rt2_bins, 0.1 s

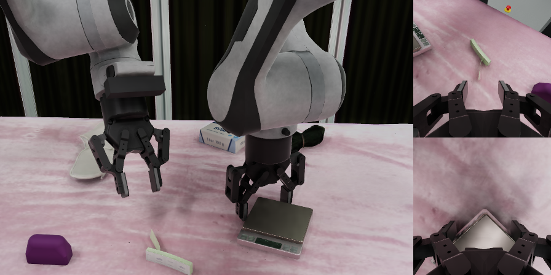R 528 -74 12, -1 -1 -100, 52 -85 0, 77. L 473 130 81, -57 -29 -77, -58 80 13, 45. Camera -133 -56 485, 88 11 -46, 13 -99 0

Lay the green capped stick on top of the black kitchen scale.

0 117 123 128 128 128 128 22 129 126 128 128 128 125 121
